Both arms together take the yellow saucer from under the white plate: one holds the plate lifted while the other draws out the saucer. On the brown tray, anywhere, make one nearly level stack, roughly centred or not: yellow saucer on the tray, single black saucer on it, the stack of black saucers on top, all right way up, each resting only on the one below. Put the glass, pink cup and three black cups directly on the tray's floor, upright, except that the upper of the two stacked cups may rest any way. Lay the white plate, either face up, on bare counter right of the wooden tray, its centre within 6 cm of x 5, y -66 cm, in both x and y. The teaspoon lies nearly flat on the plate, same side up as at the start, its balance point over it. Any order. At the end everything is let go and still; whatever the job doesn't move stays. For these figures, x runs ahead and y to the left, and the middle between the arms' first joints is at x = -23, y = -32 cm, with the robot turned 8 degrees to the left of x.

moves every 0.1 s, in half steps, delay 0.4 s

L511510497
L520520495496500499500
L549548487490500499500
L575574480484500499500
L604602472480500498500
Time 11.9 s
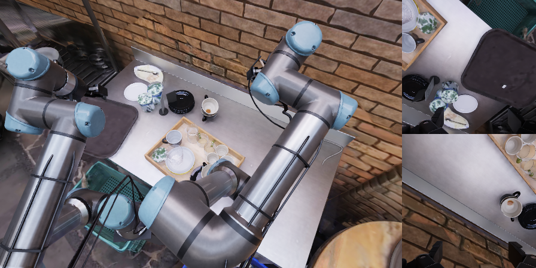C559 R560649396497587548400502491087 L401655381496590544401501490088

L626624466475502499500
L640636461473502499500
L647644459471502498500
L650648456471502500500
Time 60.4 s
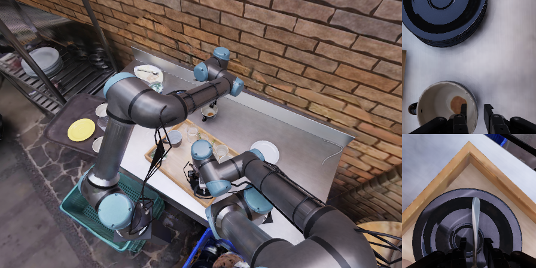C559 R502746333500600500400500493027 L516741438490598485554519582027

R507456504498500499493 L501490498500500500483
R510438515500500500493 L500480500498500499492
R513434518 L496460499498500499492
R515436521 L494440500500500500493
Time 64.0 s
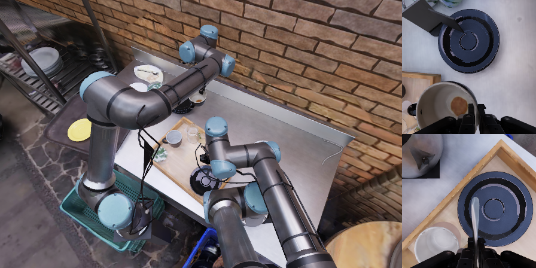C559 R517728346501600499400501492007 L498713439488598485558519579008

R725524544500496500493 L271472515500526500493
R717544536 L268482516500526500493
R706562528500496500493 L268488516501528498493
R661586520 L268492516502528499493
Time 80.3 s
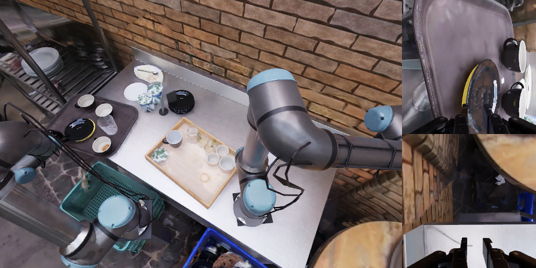C559 R666704342500600500446500416024 L325743391542561567533421551024

hold
hold
L492502491498500501500
L487502482495500503500
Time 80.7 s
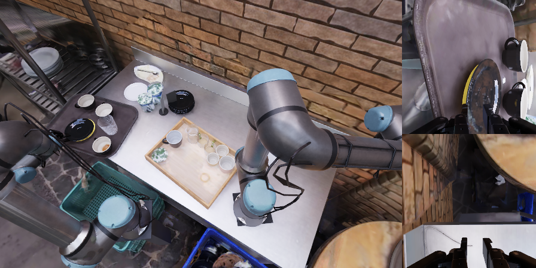C559 R666704342500600500446500416024 L325743391542562566533421552024

L479500471495500503500
L473498463
L472474461494500505500
L472450461494500505500
L499422475494496505500
L527402487494490505500
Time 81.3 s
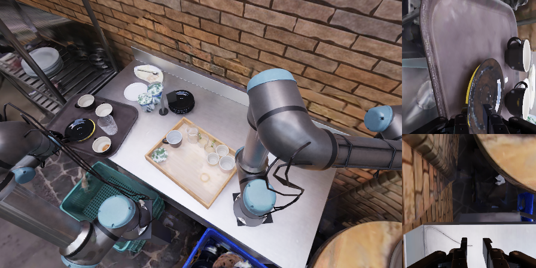C559 R666704342500600500446500416024 L324744389542563565533422554024

L576388510494482505531
L619384528495474503531
L648382541497468503531
L667382550498464501531
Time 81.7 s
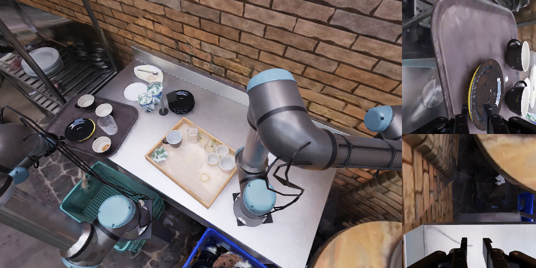C559 R666704342500600500446500416024 L322737385540566564534424556024

L680388554499462502522
L688394556500460500506
L695406559500460500500
L699416560500458500500
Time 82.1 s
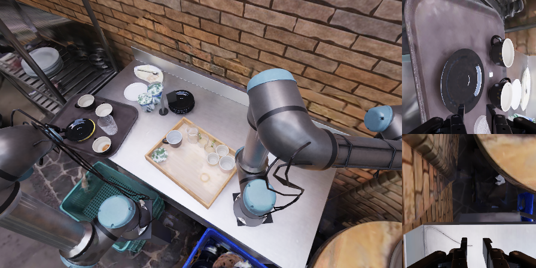C559 R666704342500600500446500416024 L334725387533568566530426561042

L703430561502456501500
L707440562502456501500
L709452563502456501500
L711462563502456499500
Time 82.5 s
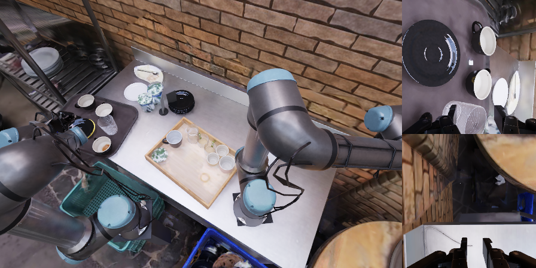C559 R666704342500600500446500416024 L356712395522569569520427566056

L713472564502454499500
L715480564502454499500
L715488564502454501500
L717492565502454501500
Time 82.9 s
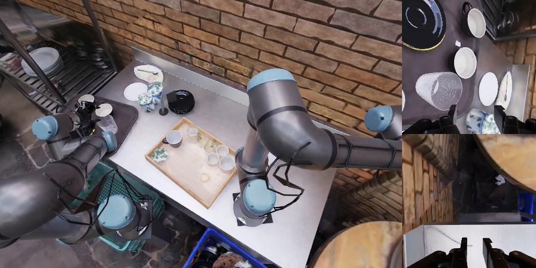C559 R666704342500600500446500416024 L381705402508570571509428569056

L717496565502456501500
L718498565502456501500
L718510565502456501500
L719520563502456501500
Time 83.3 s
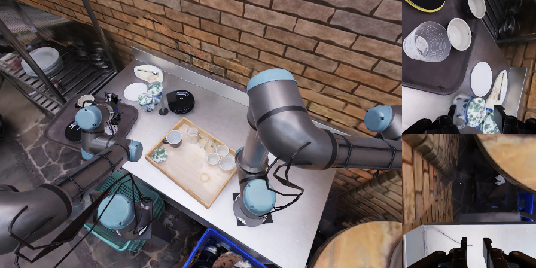C559 R666704342500600500446500416024 L410704411493570571493429570056

L717540563500458500500
L713556562500458500500
L700586558500460500500
L686612556500462500500
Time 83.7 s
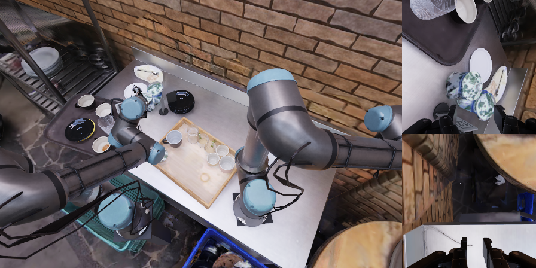C559 R666704342500600500446500416024 L432704418482570569482429568056

L665630550500466500500
L647640545500470500500
L615622533500478500500
L588602526500482500500
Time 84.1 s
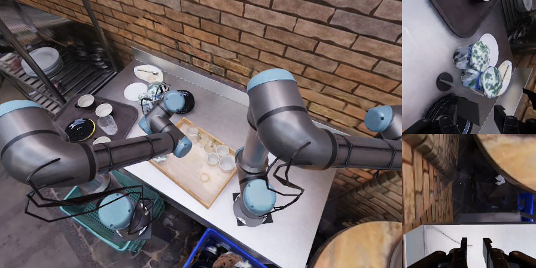C559 R666704342500600500446500416024 L458710426470571564470429564056

L558568517500488500500
L535542510500494500500
L519524506
L509512505
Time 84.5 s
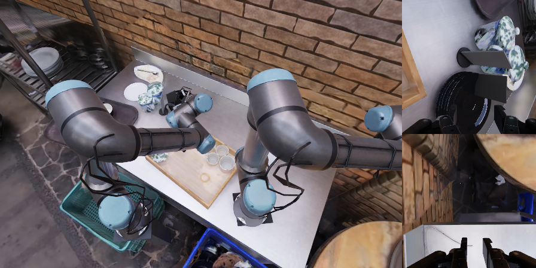C559 R666704342500600500446500416024 L476725431462571560462429560056

L505506504
L503502503
hold
hold
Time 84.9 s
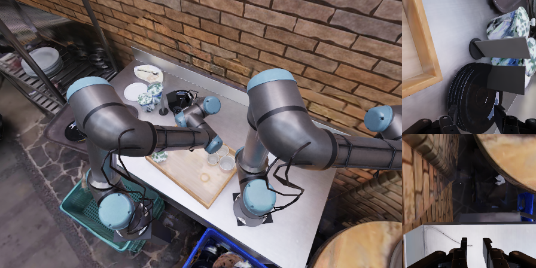C559 R666704342500600500446500416024 L481732433460571558460429558056

hold
hold
hold
L498506501
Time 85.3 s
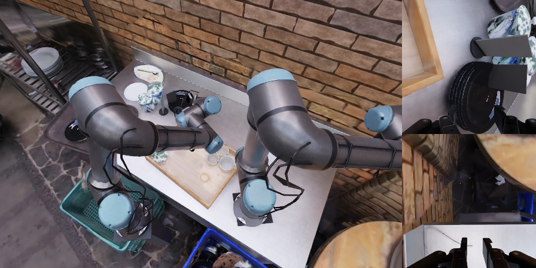C559 R666704342500600500446500416024 L481732433460571558460429558056

L497514503
L496526507
L493536510
L490542512
L488546513
L488548513
L487550515
L487546515
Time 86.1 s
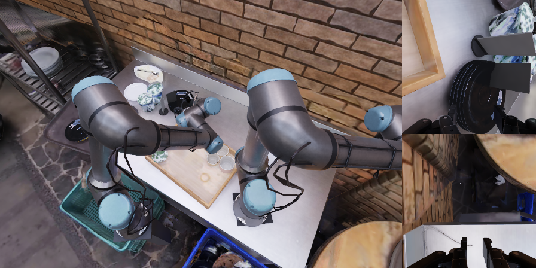C559 R666704342500600500446500416024 L481735434460571558460429558056

L485540516
L485534516
L485528515
L488520511
